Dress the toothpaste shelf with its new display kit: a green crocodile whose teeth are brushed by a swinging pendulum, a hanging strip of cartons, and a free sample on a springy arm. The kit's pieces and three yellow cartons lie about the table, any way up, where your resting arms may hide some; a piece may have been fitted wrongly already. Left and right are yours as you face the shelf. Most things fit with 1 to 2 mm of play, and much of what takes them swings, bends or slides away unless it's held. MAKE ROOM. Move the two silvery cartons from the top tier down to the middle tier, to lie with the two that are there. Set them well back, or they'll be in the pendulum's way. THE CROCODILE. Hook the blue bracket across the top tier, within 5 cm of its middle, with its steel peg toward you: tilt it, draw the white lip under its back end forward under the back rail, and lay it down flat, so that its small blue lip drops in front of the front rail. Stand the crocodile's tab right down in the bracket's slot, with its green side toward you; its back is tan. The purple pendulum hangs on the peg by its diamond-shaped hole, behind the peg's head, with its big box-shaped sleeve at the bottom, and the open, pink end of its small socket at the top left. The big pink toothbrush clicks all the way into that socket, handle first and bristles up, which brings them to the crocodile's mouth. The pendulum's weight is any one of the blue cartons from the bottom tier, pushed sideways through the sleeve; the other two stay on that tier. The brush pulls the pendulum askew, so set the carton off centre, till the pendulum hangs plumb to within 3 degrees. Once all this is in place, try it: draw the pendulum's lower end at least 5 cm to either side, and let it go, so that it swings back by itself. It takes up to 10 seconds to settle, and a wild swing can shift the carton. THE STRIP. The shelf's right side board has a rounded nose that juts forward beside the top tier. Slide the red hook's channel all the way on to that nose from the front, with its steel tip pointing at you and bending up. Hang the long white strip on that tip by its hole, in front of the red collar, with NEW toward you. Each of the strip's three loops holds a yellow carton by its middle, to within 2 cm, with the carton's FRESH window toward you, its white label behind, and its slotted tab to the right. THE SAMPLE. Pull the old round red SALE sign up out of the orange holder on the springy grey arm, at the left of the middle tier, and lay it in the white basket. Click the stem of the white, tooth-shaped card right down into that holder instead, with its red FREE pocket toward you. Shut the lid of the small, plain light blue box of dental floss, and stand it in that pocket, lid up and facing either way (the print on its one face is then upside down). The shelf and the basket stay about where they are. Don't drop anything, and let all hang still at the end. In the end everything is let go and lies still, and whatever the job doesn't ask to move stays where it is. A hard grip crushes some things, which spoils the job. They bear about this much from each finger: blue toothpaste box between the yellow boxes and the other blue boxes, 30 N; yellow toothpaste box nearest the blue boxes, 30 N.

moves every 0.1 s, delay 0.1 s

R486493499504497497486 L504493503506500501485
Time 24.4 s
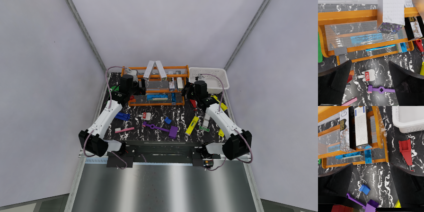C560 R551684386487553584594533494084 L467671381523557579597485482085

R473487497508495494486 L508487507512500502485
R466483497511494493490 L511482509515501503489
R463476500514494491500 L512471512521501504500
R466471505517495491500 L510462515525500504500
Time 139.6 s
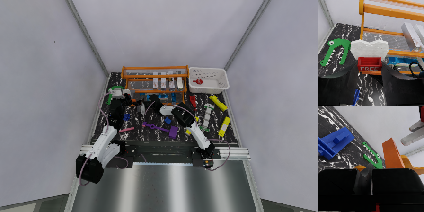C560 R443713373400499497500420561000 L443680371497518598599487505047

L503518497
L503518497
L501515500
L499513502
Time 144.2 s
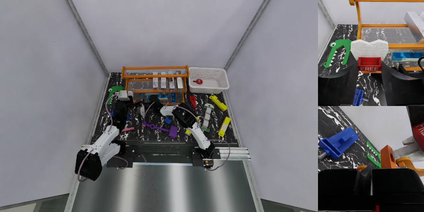C560 R444714370400503497496420560000 L445687372497519598600500503047

R499490500
R499490500
R499490500
R499490500
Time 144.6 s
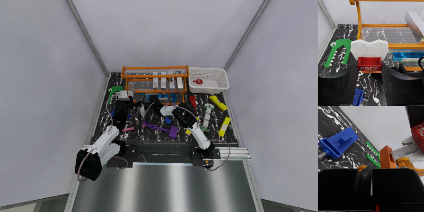C560 R444714370400503497496420560000 L445687372497519598600500503047

R499490500
R499490500
R499492500
R499495500
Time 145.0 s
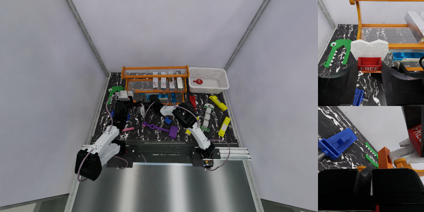C560 R444712370400502496496419559000 L445687372497519598600500503047

R500498500
R500498500
R501498505500501501500 L500496499499500500490
R502498509500501502500 L500492498497500501490
R502499510500502503500 L499487499498500500490
R501500510500501503500 L498483500499500499490
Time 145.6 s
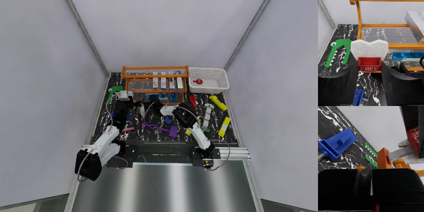C560 R444712370400502496496419559000 L445687372497519598600500503047

R500502509500501503500 L498481500
R500505509 L498481501501500498490
R500507509 L499483501
R500510510 L499482500502499495490
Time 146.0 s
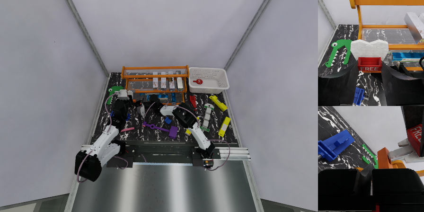C560 R444710370400499496499418557000 L445684371497520598600500503047

R500512511497501501500 L499482499502499491490
R500513512497501501500 L498480499502498488490
R500515512497501501500 L498480499502498488490
R500519512496501500500 L498483500502499490490
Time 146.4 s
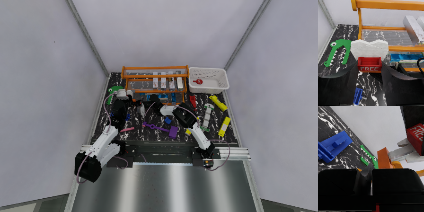C560 R443708371400497496500417556000 L445682371497520598600496504047

R501521511496501499500 L499485501502499493490
R501521511496501498500 L499484501503500495490
R502519511496501498500 L500483501503500496490
R502519511496501498500 L500483501503500496490
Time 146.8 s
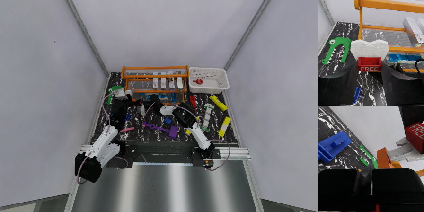C560 R443708371400497496501417555000 L445682371496521598600492506047

R502520511496502498500 L500483502503500496490
R501520510496502498500 L500483502503500496490
R501520510496501498500 L500483502503500497490
R501520509496501498500 L500483502503500497490
R501520509496501498500 L500483502503500497490
R501520509496501498500 L500483502503500497490
R501519509496501498500 L500483502503500497490
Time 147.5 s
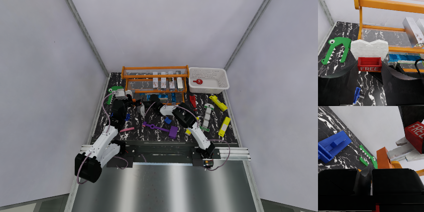C560 R443708371400497497501417555000 L445682371496521598599491506047

R501520509496501498500 L499485501503500497490
R501519508496501498500 L499491501502501498490
R501516507496501499500 L499497500
R501514507496501499500
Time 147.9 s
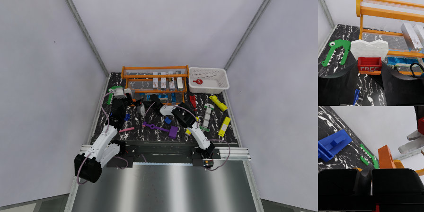C560 R443709372400497497501417556000 L444678371496519598599489507047

R501514507496501499500
R501514507497501499500
R501514507497501499500
R501514507497501499500
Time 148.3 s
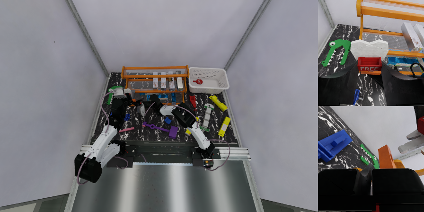C560 R443709372400497497501417556000 L444679371496519598599489506047

R501514507497501499500
R501514507497501499500
R501514507497501499500
R501513506497501499500
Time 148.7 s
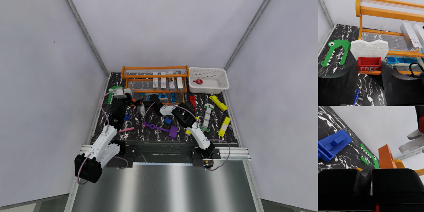C560 R443710372400497497501418557000 L445678371497519598599489505047

R501508504
hold
R499496500
R499496500
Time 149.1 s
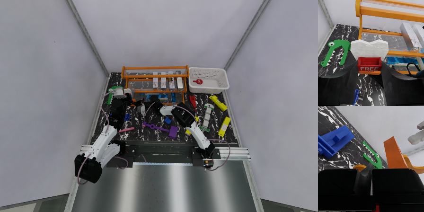C560 R444714373400498498500419559000 L445678371497519598599489505047

R499496499
R500496500
R500496500 L501501498503499499490
R500496500 L502501497506498499490
R499496500 L504507495507498499490
R499496500 L505516494505499500490
R500497500 L504520495
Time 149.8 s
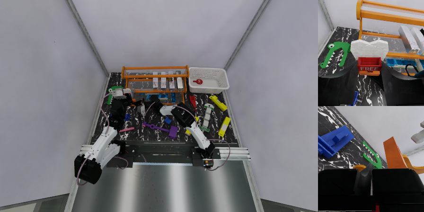C560 R444714373400498498500419559000 L445678370497514599599487505047

R500497500 L502518497
R500497499 L500514498
R500497500 L500515498
R500497500 L500516498
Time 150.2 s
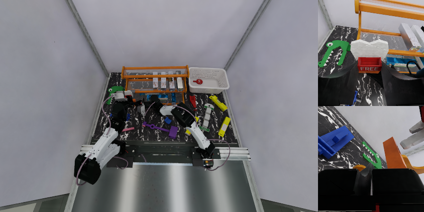C560 R444714373400498498500419559000 L446682370497513599599487505047

R500497500 L501518498
R500497499 L500516501
R500498500 L499515503
R500497500 L498516505499498501490
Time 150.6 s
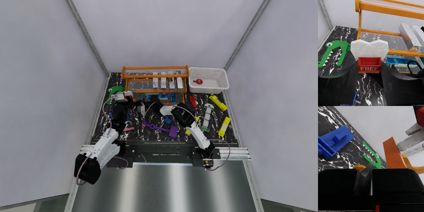C560 R444714373400498498500419559000 L446683370497511599599486505047

R500497499 L498517505498498502490
R500497499 L499516502498499504490
R500497500 L499515498497500506490
R500498500 L499515495497500507490
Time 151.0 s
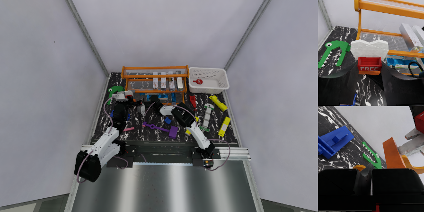C560 R444714373400498498500419559000 L446684371496511599599487505047

R500497500 L498515494497500509490
R502496498 L498514493497500510490
R504494497502500500500 L496515493497500510490
R507493495 L499516495497499510490
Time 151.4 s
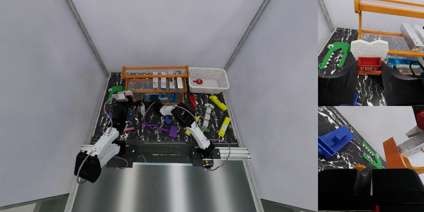C560 R444714373400498498500419559000 L446683371496510599599490505047

R509492493 L503518497496499509490
R509492493 L503518498496499508490
R509487493 L505518499496499508490
R508479493504501502500 L504517500497499507490
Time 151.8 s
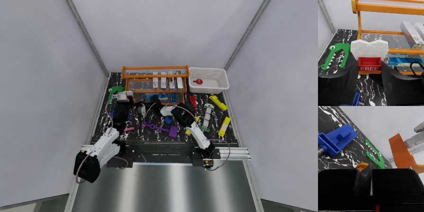C560 R445717373400500498499420560000 L446683370496510599600495504047

R508477494504501502500 L505516500497499507490
R507478495504501502500 L503516500497500506490
R505480496504501502500 L502513499498500505490
R505483497504501502500 L502512498498500504490
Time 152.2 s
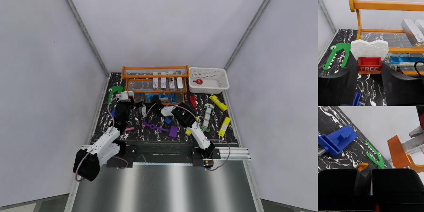C560 R446715372400500498499420560000 L447684371495511599600498505047

R504485497503501501500 L502512498498500504490
R504484497503501501500 L502512498498500504490
R504484497503501501500 L502512498498500504490
R504485497503501501500 L502512498498500503490
R504485497503501501500 L502512498498500503490
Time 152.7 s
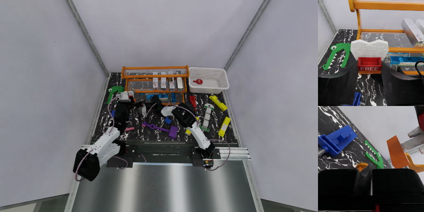C560 R446715372400499499500420560000 L448684371495511599600499505047

R504484497503501501500 L501512498498500503490
R504485497503501501500 L501512498498500503490
R504485497503501501500 L501512498498500503490
R504485497503500501500 L501512498498500502490
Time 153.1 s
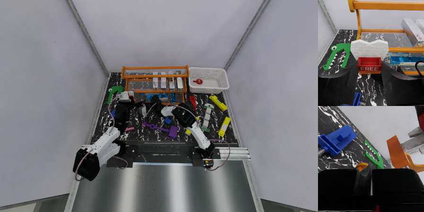C560 R446715372400499499500420560000 L448684371495511599600499505047

R504485497503500501500 L501512498498500502490
R504484496503500501500 L501512498498500502490
R504485496503500501500 L501512498498500502490
R504485496503500501500 L501512498498500502490
R504484497503500501500 L501512498498500502490
R504485496503500501500 L500511499497500502490
R504485496503500501500 L500508499497501502490
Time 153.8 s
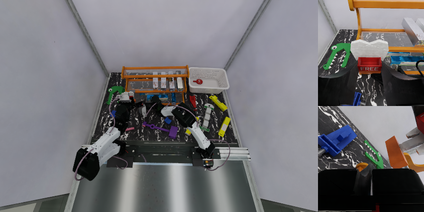C560 R446715372400499499500420560000 L448686370495511599600500505047

R504484496503500501500 L500505499
R504484496503500501500 L500504499
R504485497503500501500 L500504499
R504485497503500501500 L500504499
R504485496503500501500 L500504499
R504484496503500501500 L500504499
R503483496502500501500 L500502499501500501490
R502481495500500501500 L499499499504500500490
R501479495 L499498498505500500490
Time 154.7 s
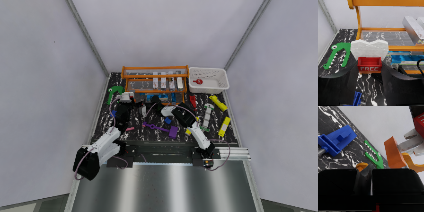C560 R446715372400499499500420560000 L448686370495511599600501505047

R500477495499499500500 L500497498506500500490
R499475494498499500500 L500498498506500500490
R498475494 L500499498505500500490
R499467496498500500500 L499511497500500501490
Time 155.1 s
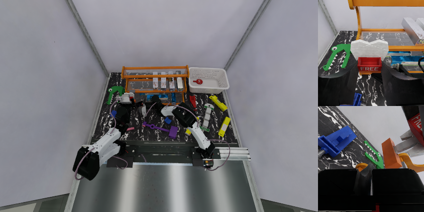C560 R446714372400500499499421561000 L448687370495507600600501505047

R501460498 L498523495495500503490
R501450499 L498533494492500504490
R501445499 L497538493490499505490
R501450500502500502500 L497534494490499505490
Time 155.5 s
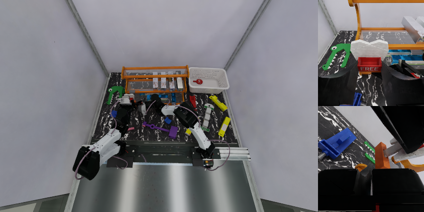C560 R447711371400503499497424564000 L448689369495506600600501505047

R500444501505501505500 L497539493487499506490
R500438501507501507500 L496542493486499506490
R499434502508501508500 L496546492485499507490
R499431502509501509500 L496548491484499507490
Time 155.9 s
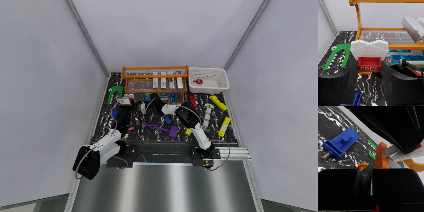C560 R447711371400508498493427568000 L448690369495504600600500505047

R498428503511501511500 L496548491483499507490
R498427504512501512500 L496546491483500507490
R498427504513501512500 L496546491483500507490
R498427504513501513500 L496546491484500507490
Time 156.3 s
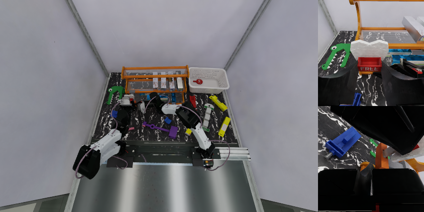C560 R447711370401510498491430571000 L448691369495504600600500505047

R498427504514501513500 L496546491483500507490
R498427504514501513500 L496545491484500507490
R498427504514501513500 L496545492483500507490
R498427504514501513500 L496545492483500507490
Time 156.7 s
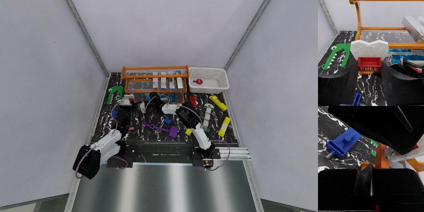C560 R447711370401511498491430571000 L447691369495504600600500505047

R498427504514501514500 L496545492483500507490
R497427504514501514500 L496545492483500507490
R497428504514501514500 L496545492483499507490
R497429505514501514500 L496545492483499507490
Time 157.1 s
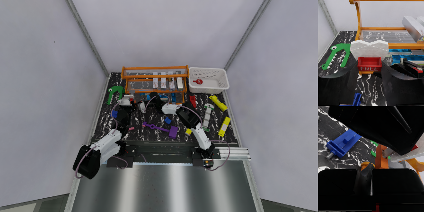C560 R447711370401511498491430571000 L447691369495504600600500505047

R497429505514501514500 L496545492483500507490
R497429505514501514500 L496545492483500507490
R500500500500500500500 L500500500500500500490
hold
L500503500
L500506500
R499490501504500503500 L500507500496500501490
R499482502507501507500 L499507500494500501490
R499476503509501509500 L498506500494499501490
R498470504512501511500 L497505500493499502490
R499471505512502510500 L497505500492499502490
R500475505510503509500 L498505500492499502490
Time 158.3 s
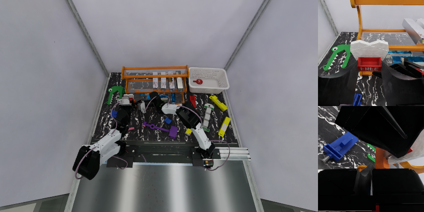C560 R447707370400505497494427568000 L447688369494503600600500506047

R501476505508503507500 L498516498490500502490
R502476504507503505500 L497524496489500503490
R502472504506503505500 L496530495488500504490
R502467504507503505500 L497535494486500504490
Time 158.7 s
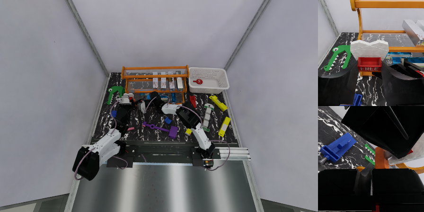C560 R446705370400504496495425566000 L447687369494504600600501506047

R502467505507503505500 L497535494486500504490
R502463505507503505500 L497538493485500504490
R502459505507503506500 L496541493485500505490
R502457505508503506500 L496543493484500505490
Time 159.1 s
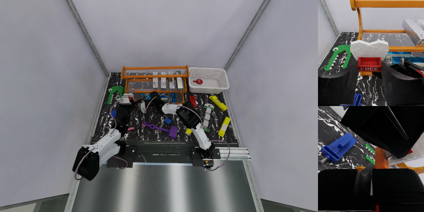C560 R447706370400504496494426567000 L447687369494504600600501506047

R501457505508503507500 L495543492484500508490
R501457505509503507500 L494543492484500511490
R501457506509503508500 L494544492483500512490
R501457506509503508500 L493544492483500512490
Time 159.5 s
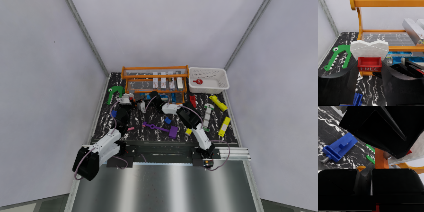C560 R447706370400506496493427568000 L447687369494504600600502506047

R501457506509503508500 L495544492484500506490
R501457506509503508500 L497544492484499499490
R501457506509503508500 L498544492484499496490
R501457506509503508500 L499544492484499494490
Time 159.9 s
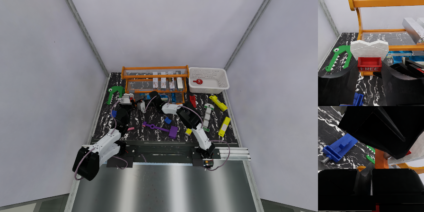C560 R447706369400506496493427568000 L447687369494504600600503506047

R501457506509503508500 L497544493484499500490
R500459506510503508500 L496544492484500506490
R500460507510503509500 L496544492483500508490
R500462507510503509500 L496544492484500507490
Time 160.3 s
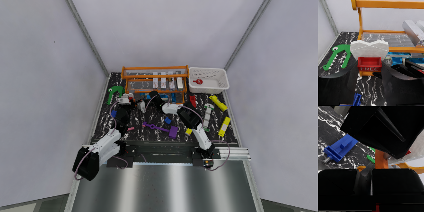C560 R447705369400507496492428569000 L447687369494504600600499507047

R499462507510503509500 L496545492483500507490
R499462507510503509500 L496545492483500507490
R499463507510503509500 L496544492483500507490
R500463508510503509500 L496545492483500507490
R499463508510503509500 L496545492483500507490
R499463507510503509500 L496545492483500507490
R498472506513503511500 L498538493485501506490
R497481505515502512500 L500531493487501505490
R496492504515502512500 L501525494488502504490
R496501504515502511500 L501521494489502503490
R496507504515502511500 L502518495490502503490
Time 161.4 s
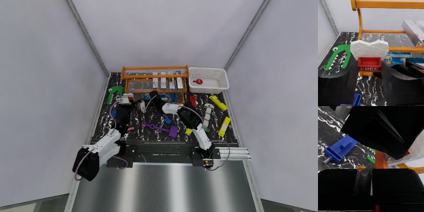C560 R447704369400506496493427568000 L447687369494504600600500506047

R496508505514502510500 L502518496491502503490
R498513506512503508500 L503515496492502502490
R499518506510503506500 L504513497492502501490
R499521506509503505500 L504512497493502501490
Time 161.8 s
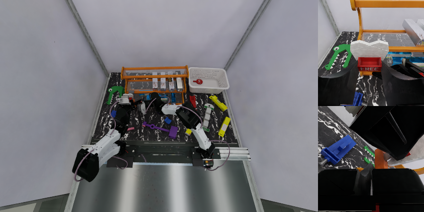C560 R446704368400501495496423564000 L447687368493505600600501507047

R500524507508504504500 L504511497493503501490
R500527506507504503500 L505509497494503500490
R501530506506504502500 L505508497494503500490
R502533506505504501500 L505506498495503500490
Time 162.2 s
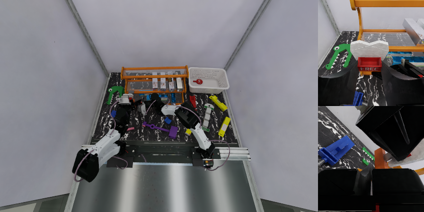C560 R445704368400498494498421561000 L446687368493506600600501507047

R502535507503504500500 L505505498496503500490
R502535506502504499500 L505505498496503500520
R503535506501504499500 L505505498496503499520
R503535506501504498500 L505505498496503500519
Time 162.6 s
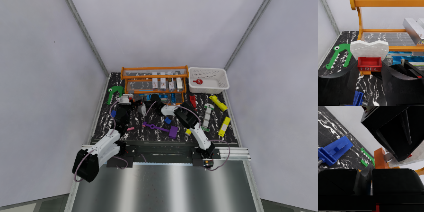C560 R445704368400496494500419558000 L446687368493507600600502507056

R503537505500504497500 L505501499498502499500
R503540503498503496500 L505496500
R503543502497502495500 L504494500501502497500
R503543502497502495500 L502493501501501497500
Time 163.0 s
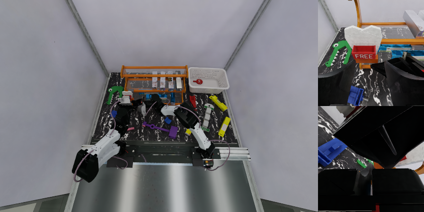C560 R445702369400493496503417556000 L447690367495511599600504505066

R503543502497502495500 L502493501501501497500
R503543502497502495500 L502492501502501497500
R503543502497502495500 L502491501502501497500
R503543502497502495500 L502491501502501497500
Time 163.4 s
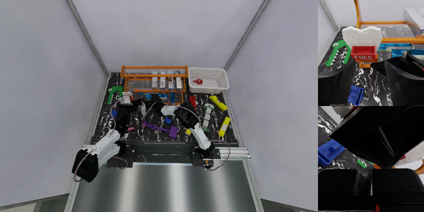C560 R445702369400493496504417556000 L447690367495512599600504505066

R503543501497501494500 L502491501502501497500
R503542501495501493500 L502491501502501497500
R503541500493501492500 L502490501503501497500
R503540499492500491500 L502490501503501497500
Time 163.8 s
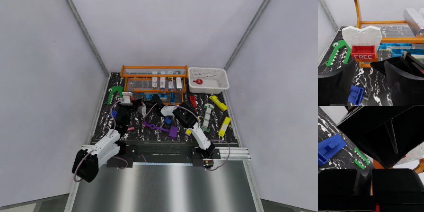C560 R445703370401490497507414551000 L447690367495512599600504505066

R503540498491500491500 L502490501503501497500
R503540498491500491500 L502491502502500497500
R503540498491500491500 L501491502502500497500
R503540498491500490500 L501491502502500497500
R503540498491500490500 L501491502502500497500
R503540498491500490500 L501491502502500497500
R503540498491500490500 L501491502502500497500
R503540498491500490500 L501491502502500497500
R503540498491500490500 L501492501502500498500
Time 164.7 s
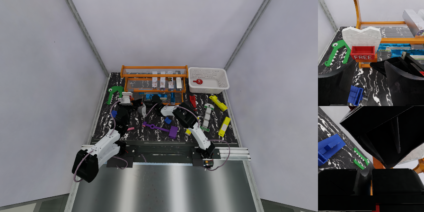C560 R445703370401489497508414551000 L448690367495512599600503505066

R503539498491500491500 L501495501
R502538497491499491500 L501497500
R501535494491497491500 L500497500
R500529492492496492500 L500497500
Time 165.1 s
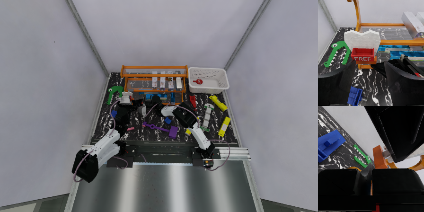C560 R446706372400491501508414551000 L448689368495511599600502505066

R499527490492495493500 L500497500
R499527489492495493500 L500497500
R498527489492495493500 L500497500
R498527489492495493500 L500497500
R498527489492495493500 L500498500
R498526489492495493500
R498526489492495493500
